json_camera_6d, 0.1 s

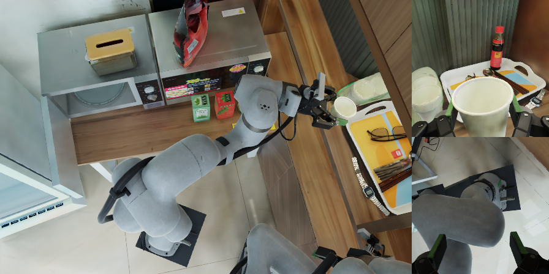R 366 386 1075, -32 17 93, 76 63 14, 86. L 427 -78 1076, 97 22 8, -17 90 -40, 67. Camera 1589, 0 -34 -94
{"right": {"position": [0.366, 0.386, 1.075], "rotation": [0.563, -0.757, 0.333, 0.763, 0.630, 0.142], "gripper": 0.086}, "left": {"position": [0.427, -0.078, 1.076], "rotation": [0.164, -0.380, -0.911, -0.168, 0.899, -0.405], "gripper": 0.067}}

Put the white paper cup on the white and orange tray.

{"right": {"position": [0.366, 0.386, 1.075], "rotation": [0.563, -0.757, 0.332, 0.764, 0.630, 0.142], "gripper": 0.086}, "left": {"position": [0.476, -0.076, 1.074], "rotation": [0.159, -0.325, -0.932, -0.125, 0.930, -0.346], "gripper": 0.067}}
